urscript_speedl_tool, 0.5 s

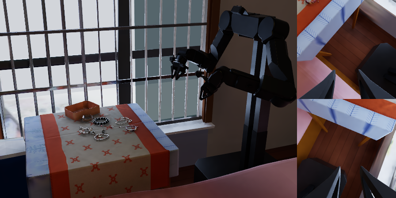R 164 607 2057, -39 84 -38, -70 0 72, 32. L 285 602 1681, -45 85 27, 51 0 86, 38. Base. Camera 795, 0 34 94, 100 0 0

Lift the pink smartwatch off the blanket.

speedl(in_tool([0.000, 0.000, 0.000, 0.00, 0.00, 0.00]), a=5) # right
rq_move(170) # right
speedl(in_tool([0.000, 0.000, 0.000, 0.00, 0.00, 0.00]), a=5) # left
rq_move(160) # left
set_base([0.050, -0.002, 0.001])
